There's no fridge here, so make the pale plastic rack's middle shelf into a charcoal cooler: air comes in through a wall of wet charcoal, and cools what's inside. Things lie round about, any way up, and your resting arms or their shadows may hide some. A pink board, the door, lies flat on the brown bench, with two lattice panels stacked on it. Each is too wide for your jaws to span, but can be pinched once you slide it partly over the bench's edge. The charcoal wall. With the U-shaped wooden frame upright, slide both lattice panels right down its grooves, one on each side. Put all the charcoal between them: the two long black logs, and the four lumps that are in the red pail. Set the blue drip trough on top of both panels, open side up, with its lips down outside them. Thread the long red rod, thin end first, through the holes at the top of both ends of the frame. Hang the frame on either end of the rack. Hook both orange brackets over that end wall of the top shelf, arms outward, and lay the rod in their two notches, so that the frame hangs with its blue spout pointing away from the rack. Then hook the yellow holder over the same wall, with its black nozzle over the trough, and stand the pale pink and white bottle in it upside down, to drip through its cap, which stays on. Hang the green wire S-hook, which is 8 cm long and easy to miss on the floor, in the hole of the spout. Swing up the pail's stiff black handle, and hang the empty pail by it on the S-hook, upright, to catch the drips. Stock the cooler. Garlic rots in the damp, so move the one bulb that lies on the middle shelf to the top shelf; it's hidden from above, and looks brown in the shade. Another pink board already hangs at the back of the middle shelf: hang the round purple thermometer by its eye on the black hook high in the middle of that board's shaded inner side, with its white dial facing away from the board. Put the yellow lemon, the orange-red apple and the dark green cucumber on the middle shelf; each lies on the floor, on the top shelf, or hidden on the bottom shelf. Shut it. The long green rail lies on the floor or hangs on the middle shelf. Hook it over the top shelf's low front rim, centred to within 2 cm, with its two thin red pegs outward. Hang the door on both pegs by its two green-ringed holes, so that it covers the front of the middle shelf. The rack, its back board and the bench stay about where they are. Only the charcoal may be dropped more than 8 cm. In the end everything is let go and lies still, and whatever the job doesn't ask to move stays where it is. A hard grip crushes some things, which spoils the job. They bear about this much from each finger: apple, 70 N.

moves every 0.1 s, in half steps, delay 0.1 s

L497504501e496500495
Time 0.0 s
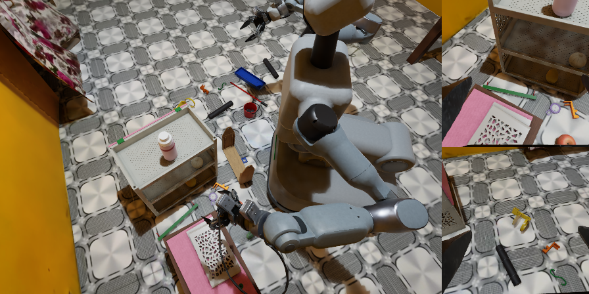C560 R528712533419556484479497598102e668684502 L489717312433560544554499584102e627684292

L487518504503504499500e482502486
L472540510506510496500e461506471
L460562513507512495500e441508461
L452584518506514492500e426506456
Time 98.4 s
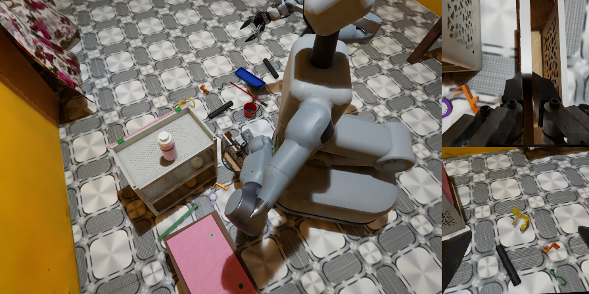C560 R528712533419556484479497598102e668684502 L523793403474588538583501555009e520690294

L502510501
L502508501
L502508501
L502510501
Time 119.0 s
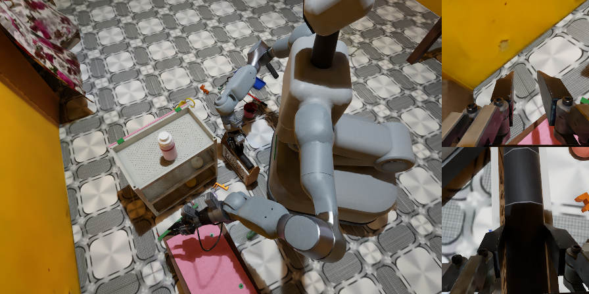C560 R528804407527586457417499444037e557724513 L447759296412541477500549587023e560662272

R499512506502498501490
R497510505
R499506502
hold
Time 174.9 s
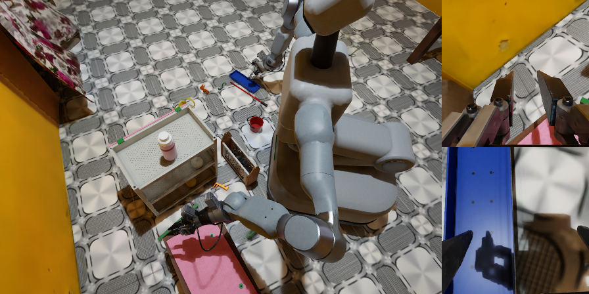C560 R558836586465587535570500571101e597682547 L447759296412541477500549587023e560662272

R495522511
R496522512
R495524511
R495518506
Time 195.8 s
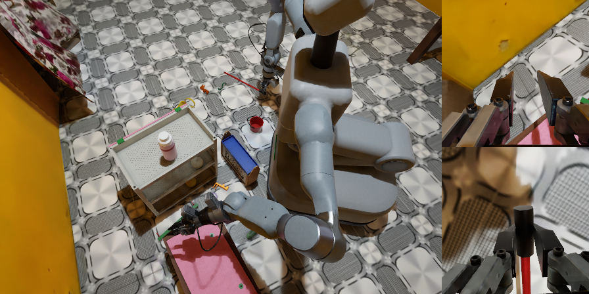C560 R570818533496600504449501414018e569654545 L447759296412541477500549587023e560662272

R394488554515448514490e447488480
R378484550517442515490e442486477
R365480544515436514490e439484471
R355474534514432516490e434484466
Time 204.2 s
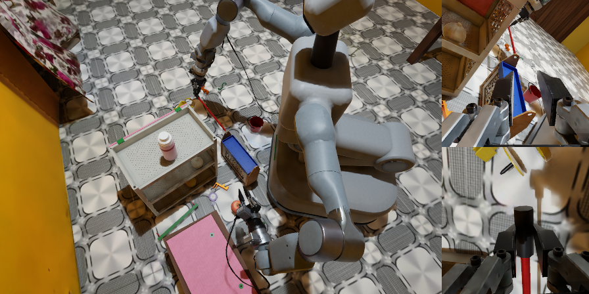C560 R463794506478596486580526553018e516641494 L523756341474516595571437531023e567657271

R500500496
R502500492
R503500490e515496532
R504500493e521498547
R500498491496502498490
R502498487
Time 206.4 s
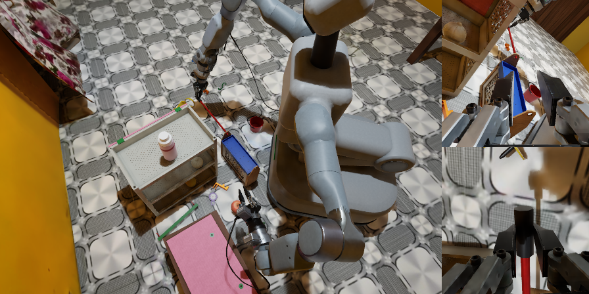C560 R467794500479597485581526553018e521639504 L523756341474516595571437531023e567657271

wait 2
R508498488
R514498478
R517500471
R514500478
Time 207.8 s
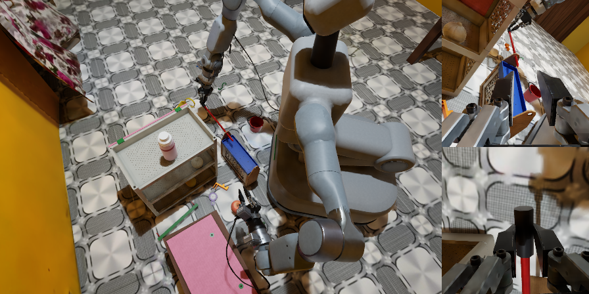C560 R474794488479597485581526553018e521636502 L523756341474516595571437531023e567657271

R516500477e504498506
R515498474e504498506
R518498473
R517500480
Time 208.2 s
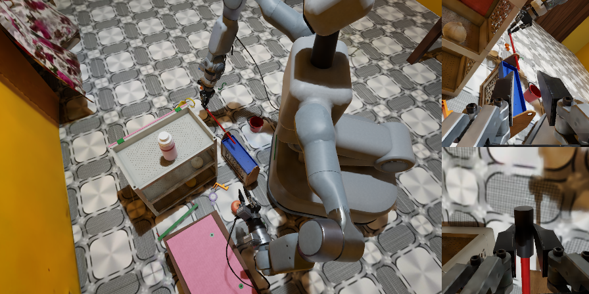C560 R478794483479597485581526553018e521636501 L523756341474516595571437531023e567657271

R518500478
R517500475
R519500472
R516500477
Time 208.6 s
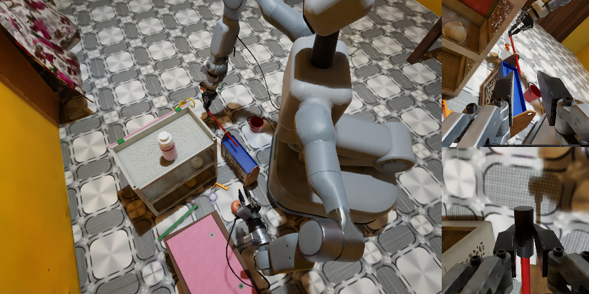C560 R481794478479597485581526553018e521635501 L523756341474516595571437531023e567657271

R516498477
R516498477e504502509
R518500473e505504512
R516500477
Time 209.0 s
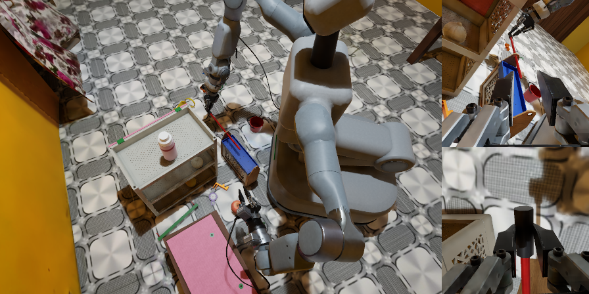C560 R483794475478597486581526553018e521635501 L523756341474516595571437531023e567657271

R519502476
R520502474
R522502471
R520502474
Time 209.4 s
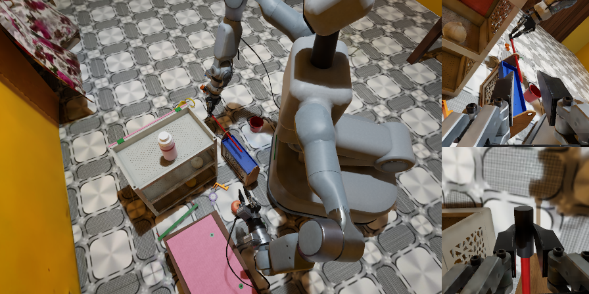C560 R486794470478597486581526553018e521635501 L523756341474516595571437531023e567657271

R519502476e503508511
R520502474e504510513
R522502471
R520502474
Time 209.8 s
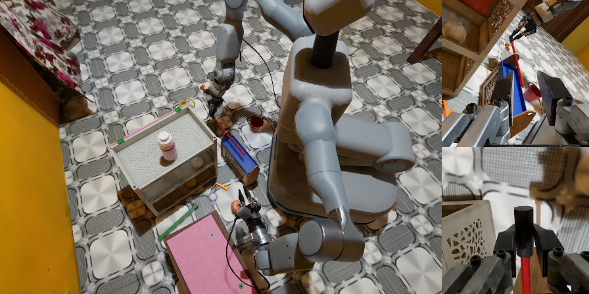C560 R488794466478597486581526553018e521636501 L523756341474516595571437531023e567657271

R519502476
R519502476
R521502472
R519502476e501512512
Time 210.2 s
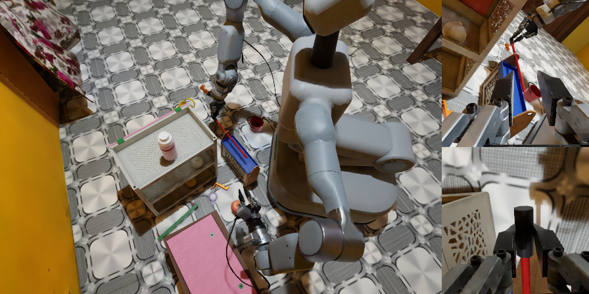C560 R491794461478597486581526553018e520637501 L523756341474516595571437531023e567657271

R518502478e503512515
R517502480
R516502481
R515502483
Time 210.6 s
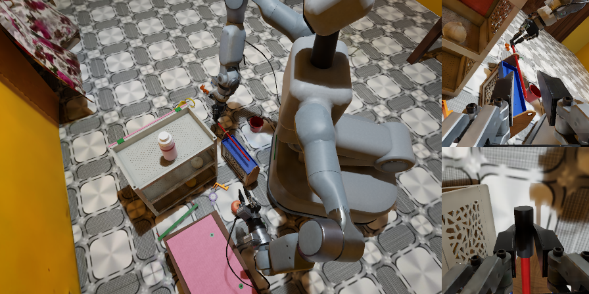C560 R494794458478597485581526553018e520638502 L523756341474516595571437531023e567657271

R514502485
R514502487
R510502489e503510513
R510500489e504512513
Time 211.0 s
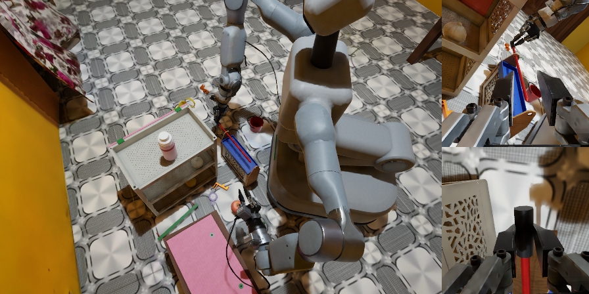C560 R495794455478597486580526553018e520639502 L523756341474516595571437531023e567657271

R510502489
R510502489
R512502490
R512502490
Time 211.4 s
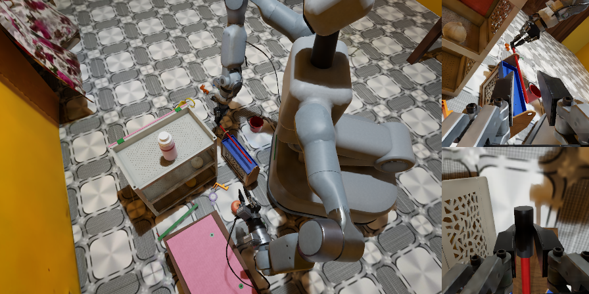C560 R496794454478597485581526553018e520640503 L523756341474516595571437531023e567657271

R510502489
R510500489
R510500489
R510502489e503510508
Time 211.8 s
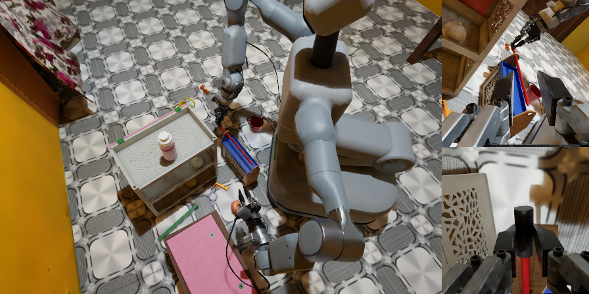C560 R497794452478597485581526553018e520640502 L523756341474516595571437531023e567657271

R510502489e502512510
R512502490
R508502493
R506502496
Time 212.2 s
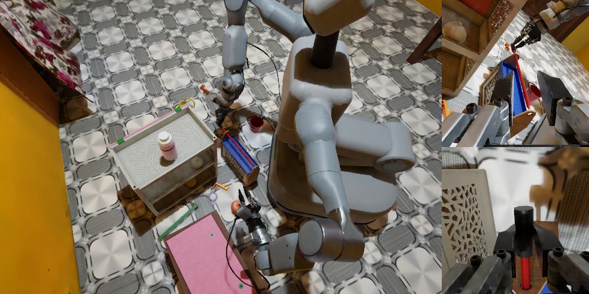C560 R498794451479597485581526553018e520641503 L523756341474516595571437531023e567657271

R505502498
R504502500
R504502500
R504502500
R504502500
R504502500
R504502500
hold
R505500496502500501490
R505498494
R505500494
R502500496
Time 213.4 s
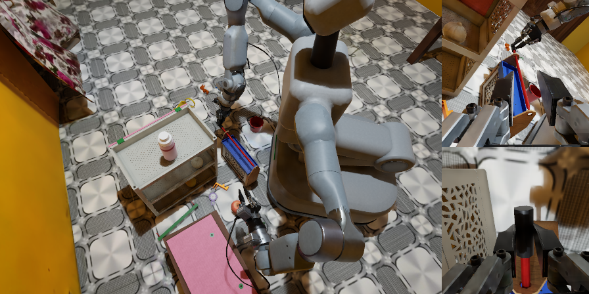C560 R499794450478596486581526553018e519642503 L523756341474516595571437531023e567657271

hold
hold
R501498498504498502490
R501498498505496503490
hold
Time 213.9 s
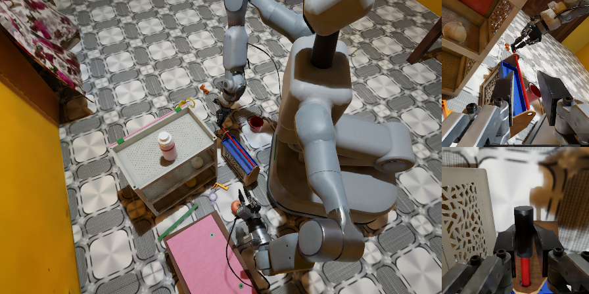C560 R499794450477596488580526555018e519642502 L523756341474516595571437531023e567657271

hold
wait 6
R501500498
R505500496500502500490
R506500492
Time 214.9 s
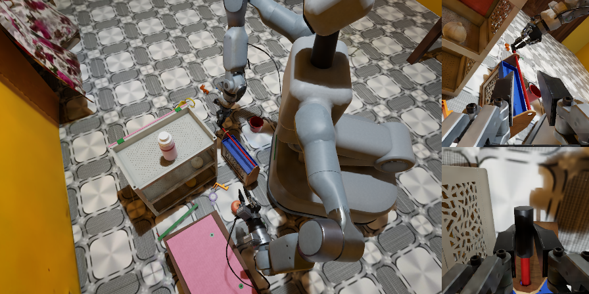C560 R499794449477597488580526555018e519642501 L523756341474516595571437531023e567657271

R507500490
R507502490
R505502489
R504502493e503508508
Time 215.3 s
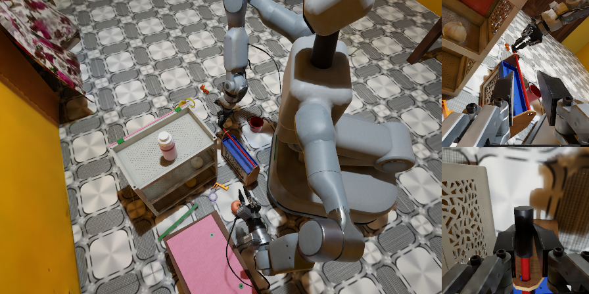C560 R500794448477596488580526555018e518642501 L523756341474516595571437531023e567657271

R505502494e502508510
R505500494
R506500492
R505502494
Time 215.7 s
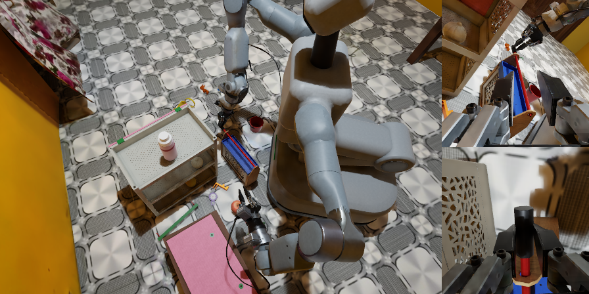C560 R501794447477596488580526555018e518643501 L523756341474516595571437531023e567657271

R506502492
R505502491
R507502490
R505502494
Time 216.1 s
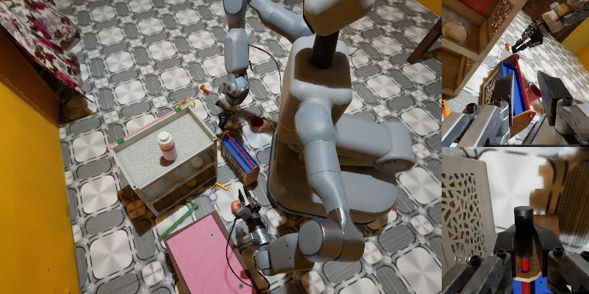C560 R502794445477596488580526555018e518644501 L523756341474516595571437531023e567657271

R505502494
R506502492
R507502490
R505502494
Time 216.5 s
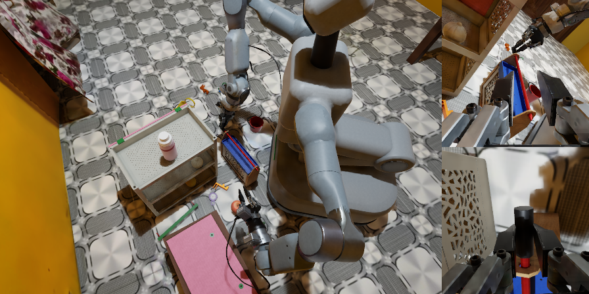C560 R503794444477596488580526555018e517645500 L523756341474516595571437531023e567657271

R505502494
R506502492
R507502490
R506502492
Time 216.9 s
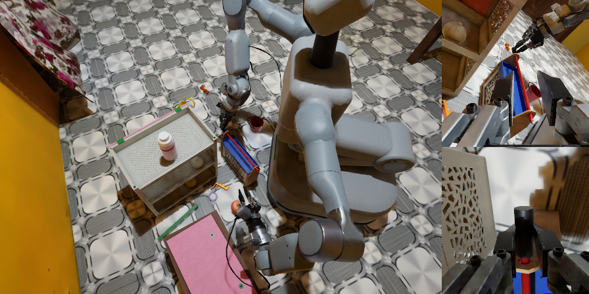C560 R503794443476596488580526555018e517645500 L523756341474516595571437531023e567657271

R505502496
R504502497
R504502497
R504502497
R500500500
hold
R500498500
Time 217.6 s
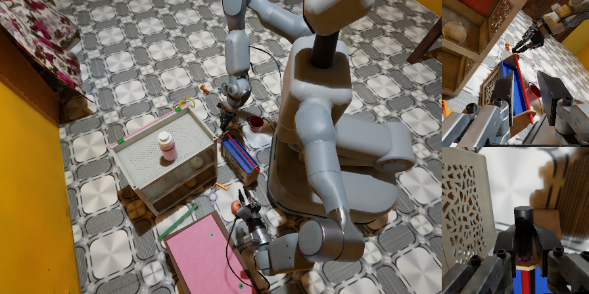C560 R504794443477596488580526555018e517645500 L523756341474516595571437531023e567657271

hold
hold
R499498502500500500520
R499498502500500500520
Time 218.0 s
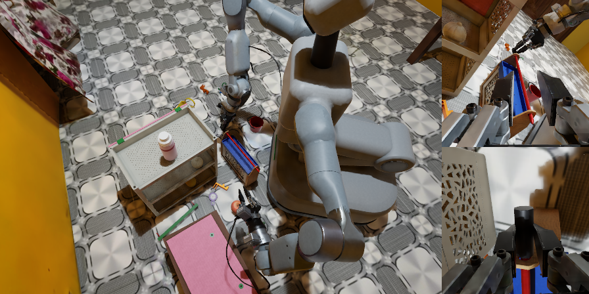C560 R504794442477597488580526555019e517645500 L523756341474516595571437531023e567657271

R496500503502500501517
R492500503501500503505
R493500501
R493500501
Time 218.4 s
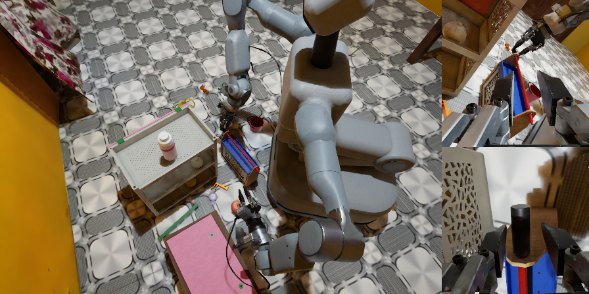C560 R504794443477597488579526555036e518644500 L523756341474516595571437531023e567657271

R494500504
R497482505
R504464506
R503450508499502502495
R504446509499502502495
R497466505
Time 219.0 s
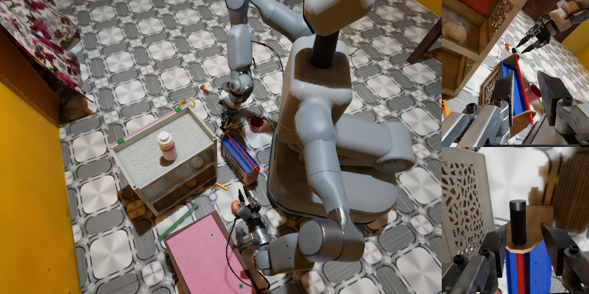C560 R507786444477597488580526555033e520639502 L523756341474516595571437531023e567657271

R495488502
R493498501
R493498501
R493498501
R493498501
R493498501
R493498501
R495498502
R497500501
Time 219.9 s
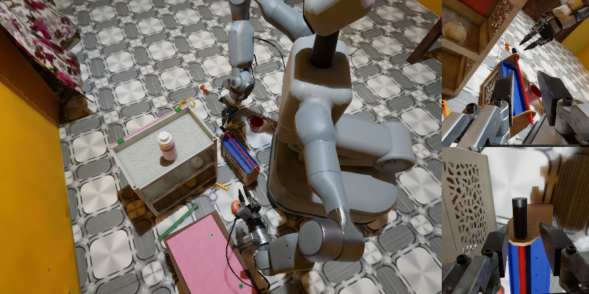C560 R506784444477596487580526554032e521636503 L523756341474516595571437531023e567657271

R497500501
hold
R497500505498506499500e504502506
R494502521494522495500e516506531
R488506541487542491500e536514561
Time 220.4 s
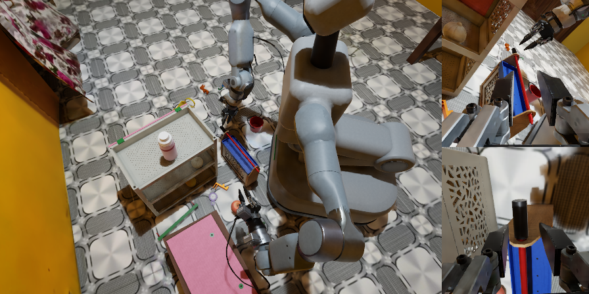C560 R506784447478597487586526544032e526638510 L523756341474516595571437531023e567657271

R482510561479562489500e557524587
R483514577474578489500e575532604
R482516592470590489500e595538609
R486518603468596488500e613542605
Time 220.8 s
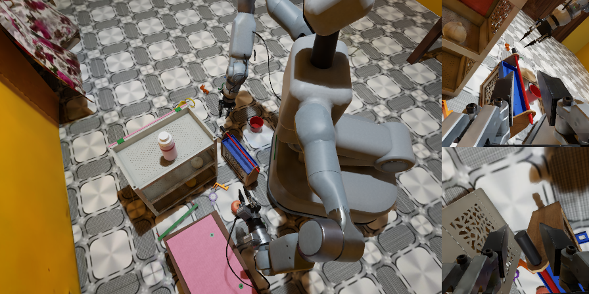C560 R503786460477595481597522492032e539642525 L523756341474516595571437531023e567657271

R490522616469598491500e623544594
R497524620470594493500e625542580
R509526619474588494500e621540562
R514524608480576494500e606534543
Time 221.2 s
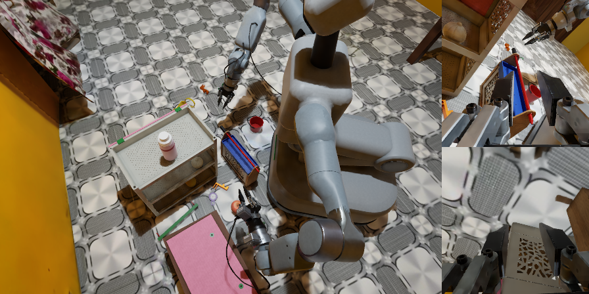C560 R502790483468592478569507428032e562650542 L523756341474516595571437531023e567657271

R518522583486558497500e582526528
R516516553492534498500e549516514
R511508522496512498500e520506506
R502504505
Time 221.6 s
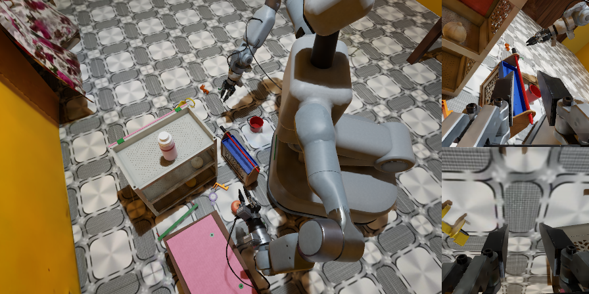C560 R505793494464591481546500411032e575654547 L523756341474516595571437531023e567657271

R500502500
hold
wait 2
R493504505502502501500e494502499
R467512526503512504500e481508497
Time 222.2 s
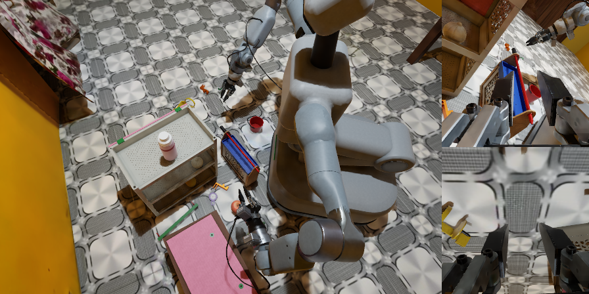C560 R504793495463591482545500411032e574655546 L523756341474516595571437531023e567657271

R431522552502526510500e467520494
R400532577503536515500e455532491
R381540596504548518500e446548486
R371546612503558520500e442562482
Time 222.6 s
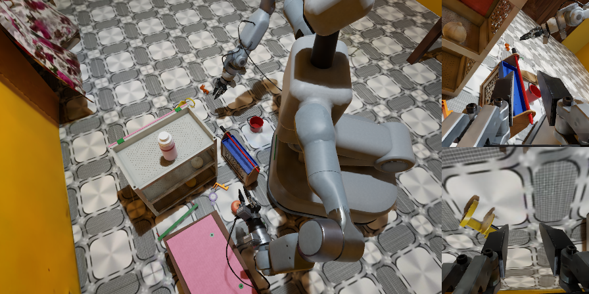C560 R485798508451587494520504402032e566661544 L523756341474516595571437531023e567657271

R377554621503564521500e442576477
R399562628501572521500e449588472
R434572630500578518500e458598467
R474582626500580513500e469602464
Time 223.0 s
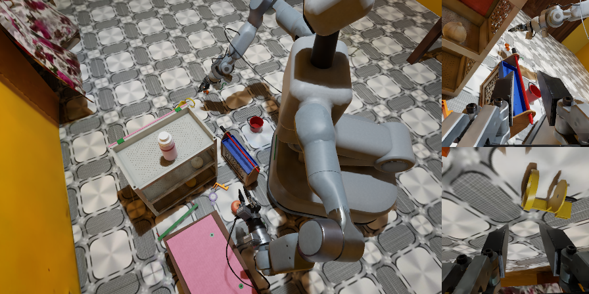C560 R464809533443579523467503406032e556677539 L523756341474516595571437531023e567657271

R516590614500578509500e481602463
R547590596500572504500e491594464
R567584575499564502500e498580468
R568566552500550500500e502560474
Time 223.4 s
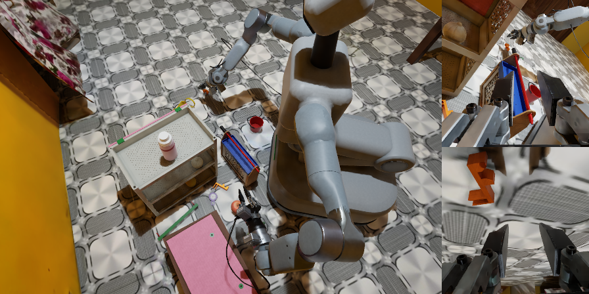C560 R470826552458577549423500436032e553694533 L523756341474516595571437531023e567657271

R547542531501528498500e504538484
R519516512501510498500e504516493
R504504505
hold
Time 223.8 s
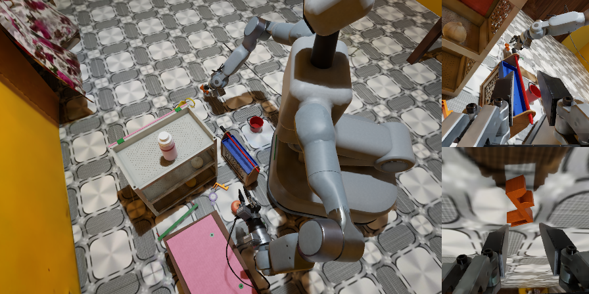C560 R476831556466577554416500446032e553700530 L523756341474516595571437531023e567657271

hold
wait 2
R495510504
R490520511500498500500
R488524514
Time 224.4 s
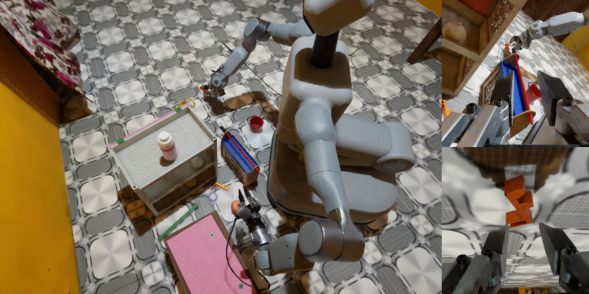C560 R475834557465577554416500445032e553702529 L523756341474516595571437531023e567657271

R491522518500498500500
R495514511
R497514514
R493520514
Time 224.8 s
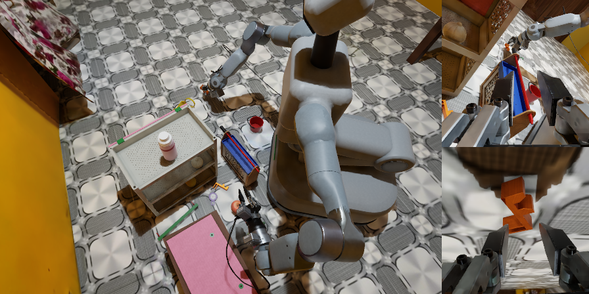C560 R473837559464577553417500444032e551705526 L523756341474516595571437531023e567657271

R491522518
R493520519
R493520519
R493520519
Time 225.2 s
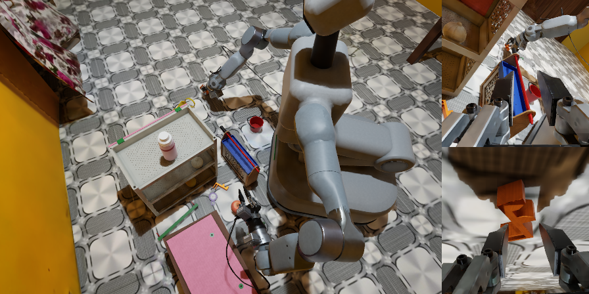C560 R471842562464577553417500444032e550709522 L523756341474516595571437531023e567657271

R495514515
R499506511
R500502504
R500500500500500500468
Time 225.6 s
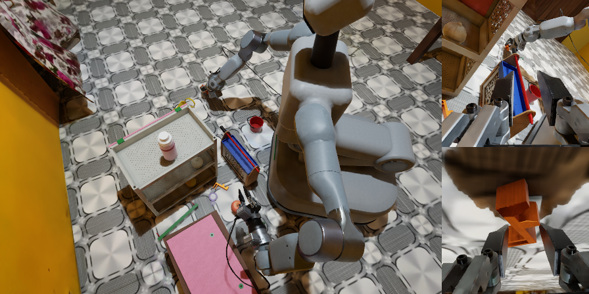C560 R471843564465577554417501444032e549711520 L523756341474516595571437531023e567657271

R499500497500498500468
R499500497500498500480
R502502496498500499493
R502502496498500499493
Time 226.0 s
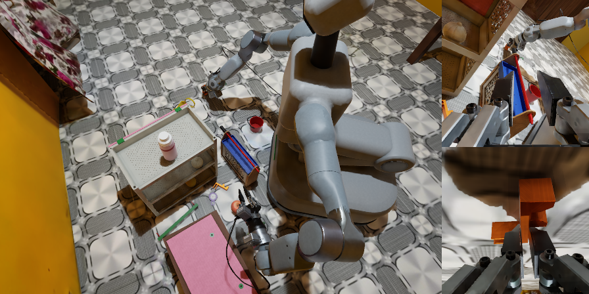C560 R471843564464576554417501444008e549711520 L523756341474516595571437531023e567657271

R502502496500500500493
R501484498
R501466498
R497438501
R495422497
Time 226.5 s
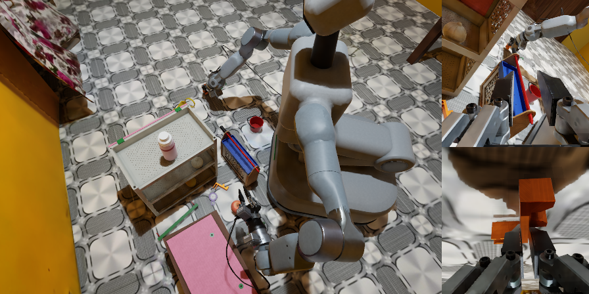C560 R472837564465577554417501445008e550707524 L523756341474516595571437531023e567657271

R492450494
R493484492
R500500496
hold
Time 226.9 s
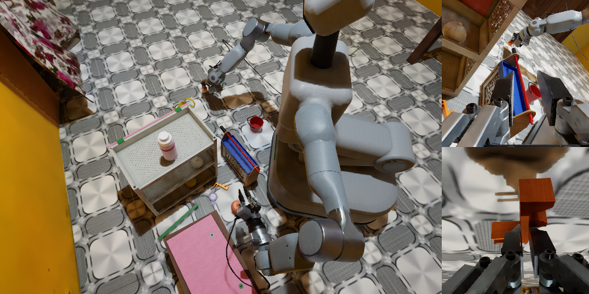C560 R471831564465577554417501444008e552701529 L523756341474516595571437531023e567657271

hold
R491494495497498501493e500494504
R468480488494490504493e500482509
R437458479488482510493e496466516
R414436467484476514493e497450523
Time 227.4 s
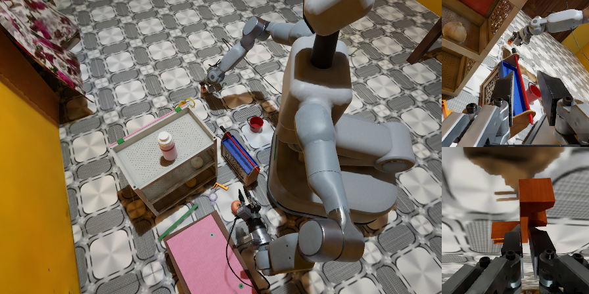C560 R465828561459578547421495438008e552697530 L523756341474516595571437531023e567657271

R400414449478470516493e498438526
R393392432472464519493e502426530
R399370417469462522493e509418531
R412352404464460522493e518416531
